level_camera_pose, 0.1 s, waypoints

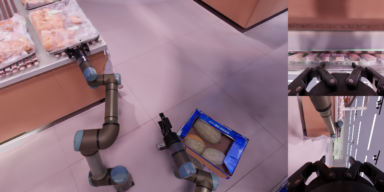R 79 935 521, -37 0 93, 0 -100 0, 87. L -478 854 1041, -50 -8 86, -87 0 -50, 87. Camera 1600, -1 82 58, 100 1 0
R520734380463500593500400500087 L381714510450492586413500450087

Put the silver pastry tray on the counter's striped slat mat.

R520734380463500593499400499087 L386713502450492586413500450087
